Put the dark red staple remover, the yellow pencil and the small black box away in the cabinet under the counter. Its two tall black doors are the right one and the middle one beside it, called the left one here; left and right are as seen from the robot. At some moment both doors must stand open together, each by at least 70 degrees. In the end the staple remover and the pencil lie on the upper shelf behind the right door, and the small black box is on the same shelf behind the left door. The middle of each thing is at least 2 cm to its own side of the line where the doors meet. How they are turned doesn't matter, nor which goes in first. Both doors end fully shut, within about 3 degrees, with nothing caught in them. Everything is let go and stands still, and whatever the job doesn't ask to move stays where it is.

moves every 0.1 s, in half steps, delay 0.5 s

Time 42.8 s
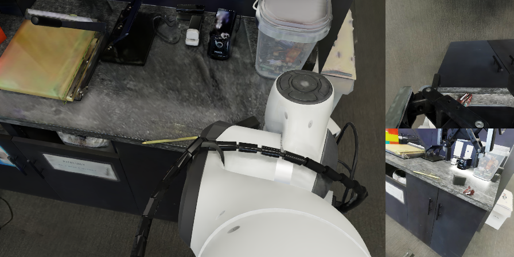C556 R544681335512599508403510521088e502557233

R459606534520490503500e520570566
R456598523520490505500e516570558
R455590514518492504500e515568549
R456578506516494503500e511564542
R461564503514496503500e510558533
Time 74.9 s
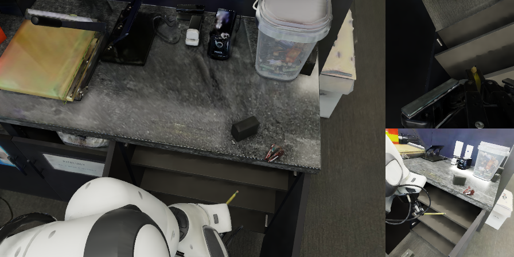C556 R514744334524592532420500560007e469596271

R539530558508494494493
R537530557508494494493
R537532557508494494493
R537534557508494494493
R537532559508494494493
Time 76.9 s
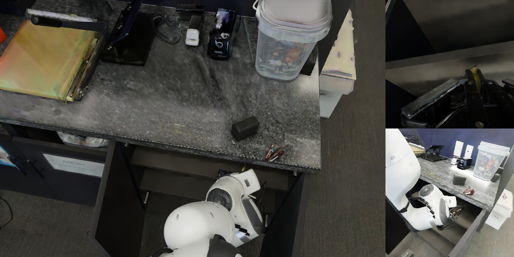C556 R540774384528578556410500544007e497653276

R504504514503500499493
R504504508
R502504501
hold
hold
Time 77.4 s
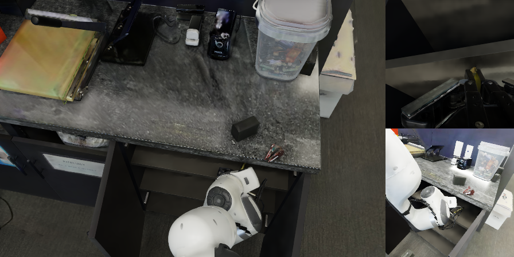C556 R541776388528577557410500544007e499658274

R502500501499500497519
R502500501499500497519
R500500500500500500517
R500502500500500500508
hold
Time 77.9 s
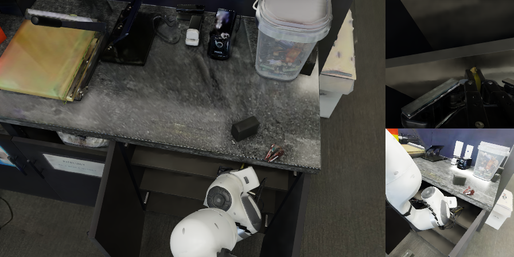C556 R541777388528577558410499544007e500660273

hold
hold
hold
hold
hold
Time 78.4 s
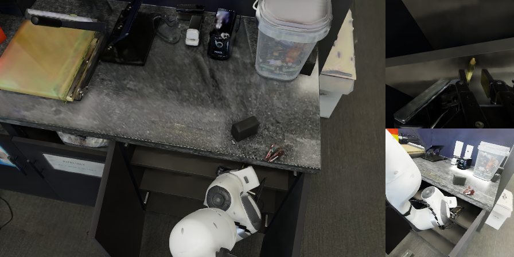C556 R541777388528577557410500544026e499660273

R491488482
R485476465497500501500
R475462449
R473456444495502502500
R474450440492504504532
R477446439490506505532
R475424438487512508529
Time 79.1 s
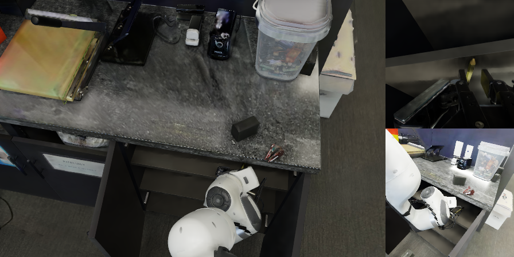C556 R540775386528577557410500544026e496655274

R473414431484518509520
R470402433485520507511
R470398441489522507500
R471398456494524504500
R475394468498526499500
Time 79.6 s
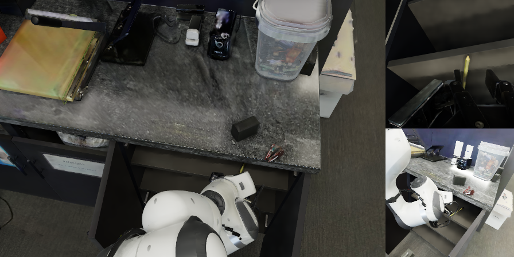C556 R534759371528583549413500550052e484627278

R475390485504528495500
R474390491506530494500
R480394508508530490500
R488398521506532489500
R496424543506528489500
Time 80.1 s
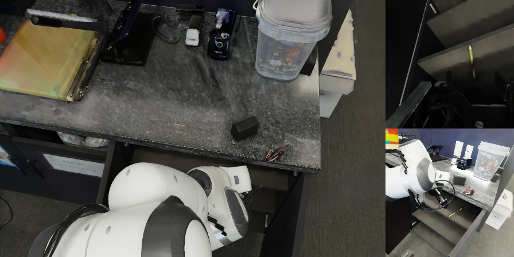C556 R528731361535586538427500568058e472599272

R501448553506522489500e449532493
R511470559506518489500e464552511
R506482555503514491500
R503482546502512494500
R510480537501510496500
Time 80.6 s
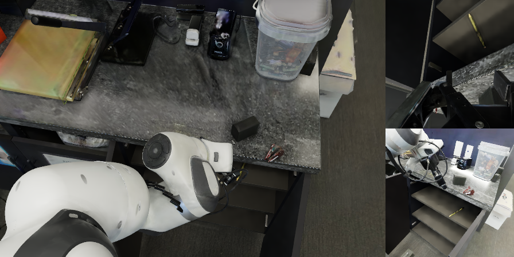C556 R524705367551580532447500585058e456591263

R506492519501506498500
R501498515501506498500
R502496513501506496500
R502492518501506496500
R501496515
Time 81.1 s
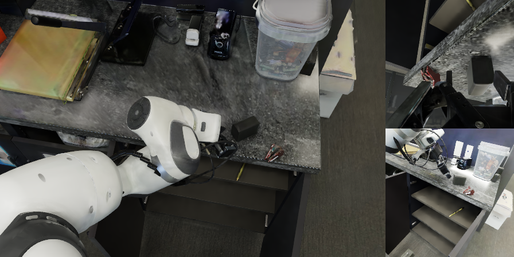C556 R526699380559576528456500590058e451598265

R502496511501504498500
R504496512
R502496513501504498500
R502498511
R502498505
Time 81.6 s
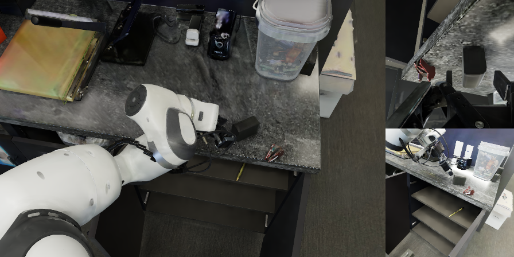C556 R526698384562574527460500592058e452601266

hold
hold
hold
hold
R512516502501498496500
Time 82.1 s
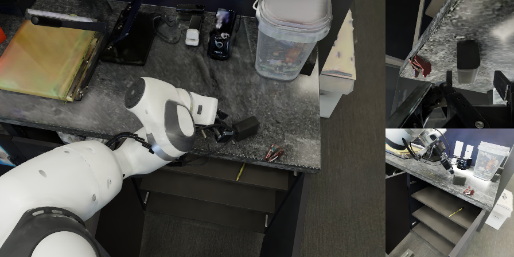C556 R527697387563573526462500592058e452604268

R523526506502496494500
R523524508504496495500
R518516510
R510510508
R513516506500498500500
R513516506
R508512507
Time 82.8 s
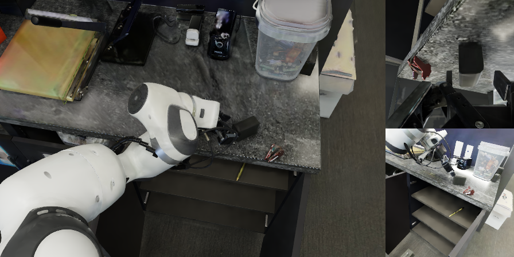C556 R530701387565571528460500592058e453607269

R506510506
R508512507
R510514508
R506508506
R501502503
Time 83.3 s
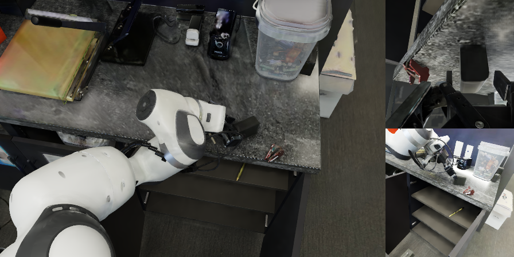C556 R533704388564571529459500591058e455610271

hold
R499500502501500498460
R500500500501500498460
R500500500500500500460
R500500500500500500460
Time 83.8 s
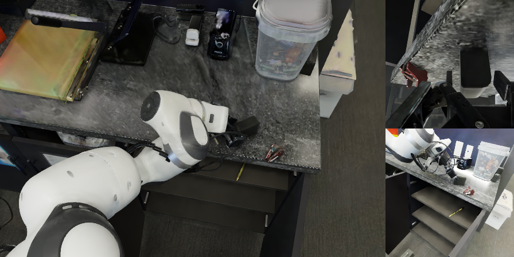C556 R534706389564571528459500591058e456612272

R502500501500500500461
R500500500500500500461
R500500500500500500461
R499478497
R497456497
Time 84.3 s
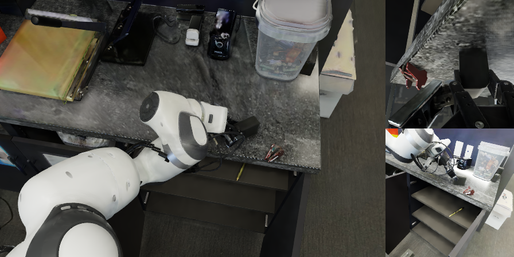C556 R534706389565571528459500591039e456612272

R488452475499492504490
R480470455496486505490
R473492436496482507490
R470498433496480507490
R468498434497480508490
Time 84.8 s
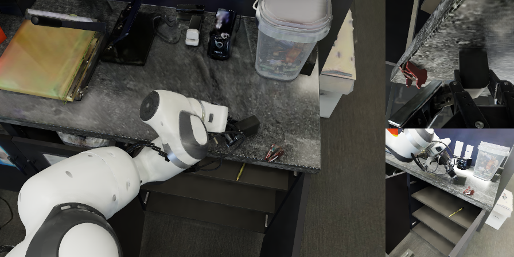C556 R534703390565571529459500591039e455608270

R470496433497480508490
R470498435496480507490
R471496437496480507490
R468502438494480506490
R466512438493476508490
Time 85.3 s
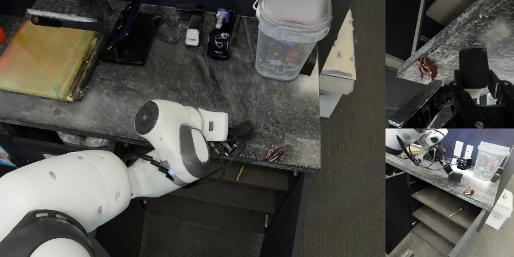C556 R527699375555575536445500584039e453593263

R465514443493476508490
R472532465493478508490
R474554485494478506490
R473566497494476506490
R480566502494478506490
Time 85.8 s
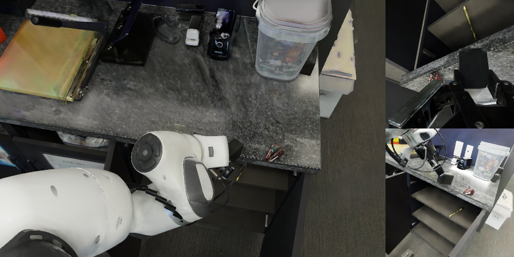C556 R517700358541581541428501570039e457580257

R480562508494480506490
R480564514494480504490
R479570512494480504490
R477568511494480504490
R481562512494482504490
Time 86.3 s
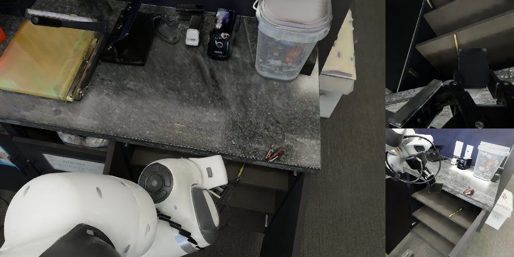C556 R510714353528586543416501554039e466580260

R481564517497482503490
R482566521499482502490
R481566523500484500490
R485562531504486499490
R488556542509488499490
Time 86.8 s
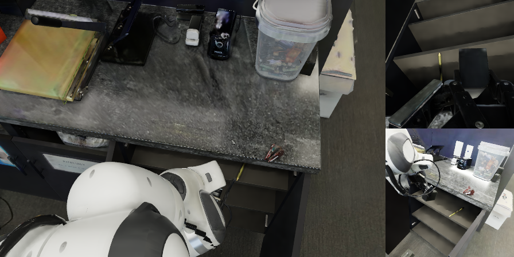C556 R505731355517589541407500538039e474591269

R491556544511490498490
R494554549514492496490
R494546555518492496490
R495546558519494494490
R501546558516496495490
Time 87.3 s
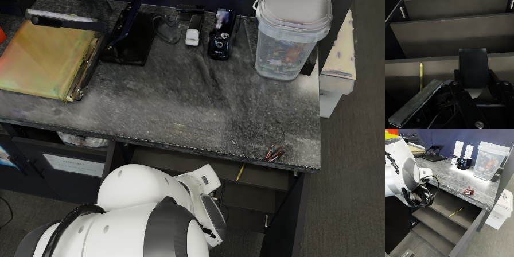C556 R500746362512588545403500525039e476605275

R502542562516496495490e508586501
R504534561516498497490
R506532555513500498490
R504530550509498499490
R507516536
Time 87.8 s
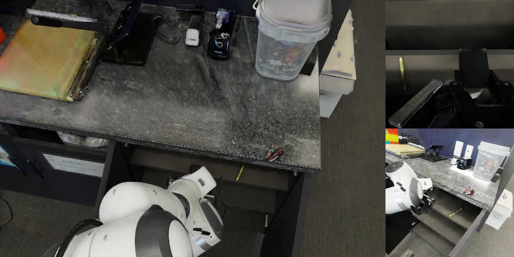C556 R499759374511581558402500519039e473627278

R509512530504500499490
R505512527504500499490
R503518528504500499490
R506514525
R507506517503500499490
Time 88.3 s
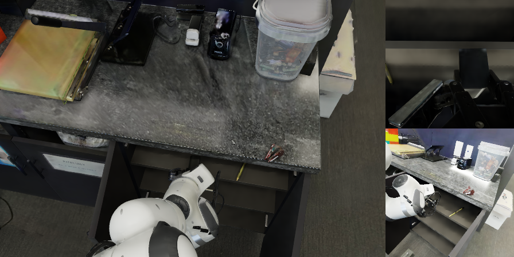C556 R500767388512575566402500518039e477646277

R504504514
R500508513503500499490
R502508513
R504506514504502499490
R506506515
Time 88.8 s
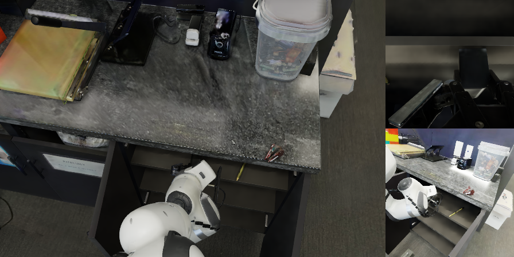C556 R502770393512573567402500518039e480653276

R502504511
R501502504
hold
hold
R500500500500500500517
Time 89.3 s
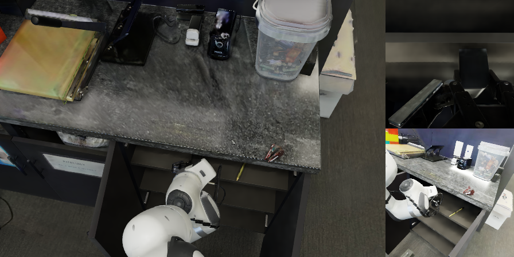C556 R502771396513571569402500519039e482657274

R500502500500500500517
R500502500500500500517
R500502500500500500511
hold
hold
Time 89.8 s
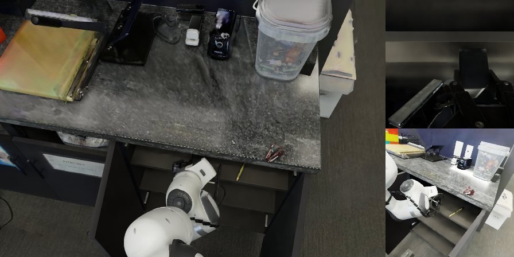C556 R502771396513571569402500519042e482659274

hold
hold
hold
hold
R496488480
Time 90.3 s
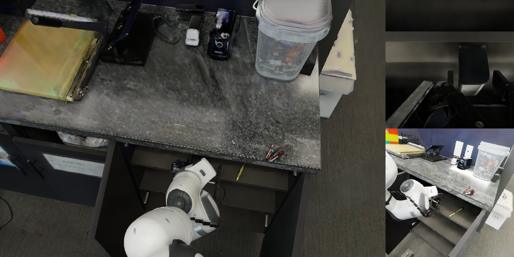C556 R502771396513571569402500519056e481656274

R492474461497500501500
R489462441494500500500
R488458437492500499500
R499454434489504502506
R511452430486508504506
R530436426479514505500
R540428421474520508500
R547422425476522509500
R552418435483522507500
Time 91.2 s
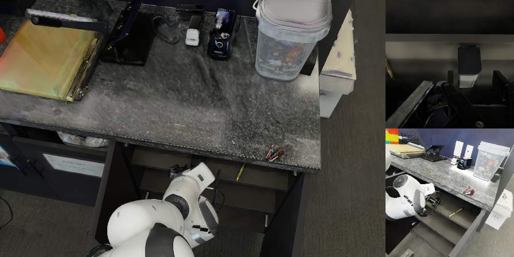C556 R501763384514574565402500520057e475639277

R554420447490524505500
R553418457495524502500
R560412472501524498500
R563412477503524497500
R562414481506526496500
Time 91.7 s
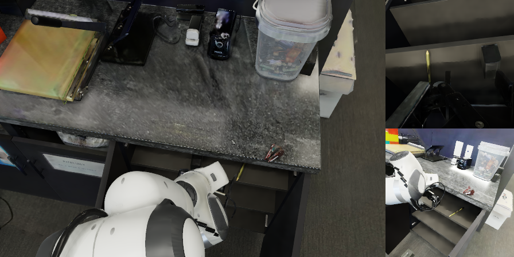C556 R515742366521586547409500541062e477607276

R563414484506526496500
R565418497507528492500
R563422509507528492500
R551438524508524490500
R543452528507522492500
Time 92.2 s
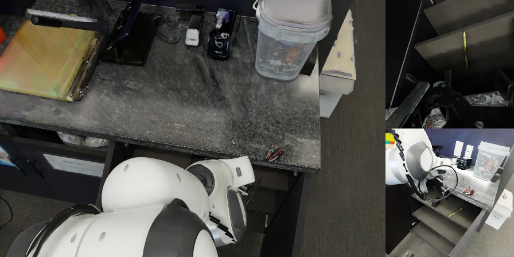C556 R532721361532584543420500560062e478590270

R524480517504512493500
R503498503e484512503
R494506494
R498502495
R497502497
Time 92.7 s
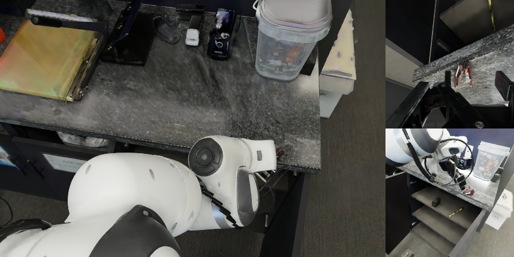C556 R549701365549578540437500578062e471585266

R497502497
R497502497
hold
hold
hold
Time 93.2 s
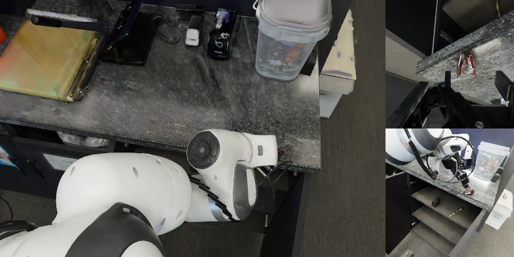C556 R549701365550577540437500578062e469587266

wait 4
R511514510
R519526517501500496500
R521526518
R514522515503502497500
R508516513
R514516513
R513518511
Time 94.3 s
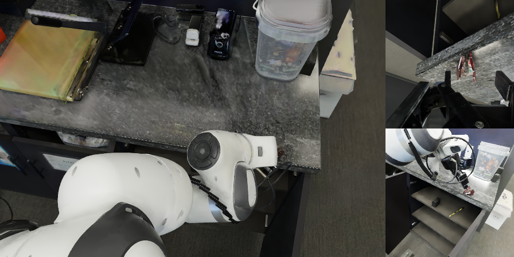C556 R551704367550577540437501578062e470589268

R507514509
R505512510
R507514509
R510514508
R506510506
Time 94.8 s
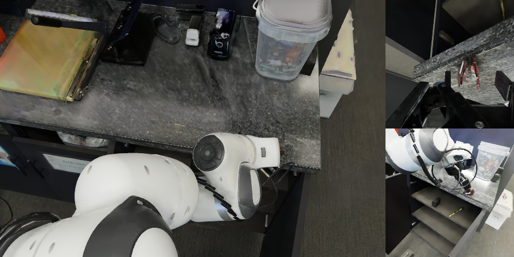C556 R554708369551576540438501578062e471594271

R502506505503500499460
R501504503503500499460
R502502501501500498460
R502500501500502500460
R501498503500502500461
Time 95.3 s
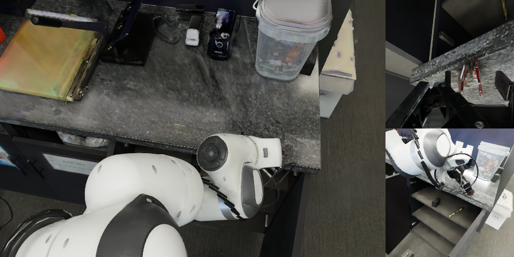C556 R555711370551576540438500578060e473597272

R500500500500500500471
R500502500500500500481
R500502500500500500482
R500502500500500500482
hold
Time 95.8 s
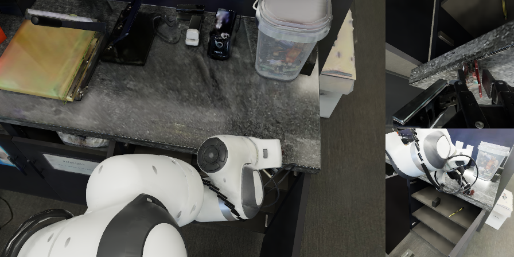C556 R555711371551576541438500578019e473598273

R499480497
R497458497
R481454481497494503490
R468468464494488506490
R459490448492484510490
R455496446492482510490
R454498448492482510490
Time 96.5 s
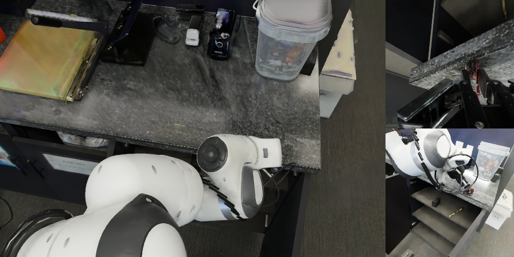C556 R554706370551576541437500578018e473593270

R453514458490478509490
R453534465490476509490
R461538472493478508490
R471546486496480507490
R473556499496480505490
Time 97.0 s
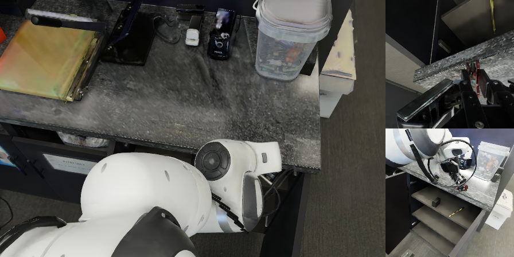C556 R544704359540582541428500569018e477582265

R478562509497480503490
R482564511497482503490
R477562511494482504490
R482558511495482502490
R485562514497482501490
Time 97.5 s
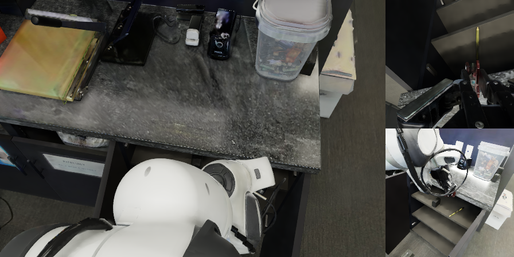C556 R534716352527587541416500554018e486580264

R480562516499482502490
R480562516499484502490
R487558525502486501490
R487558531506488500490
R486558535507488498490
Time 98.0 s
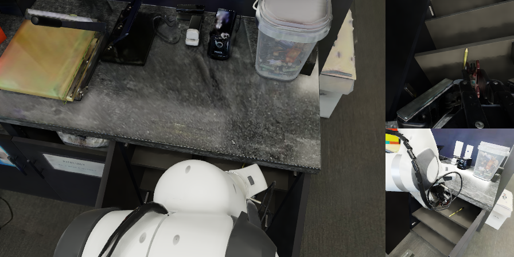C556 R529733354518589541408501539018e494592271

R489556538511492498490
R493550546514494496490
R492548548515496494490
R495548551514496496490
R498544556516498497490e501582503
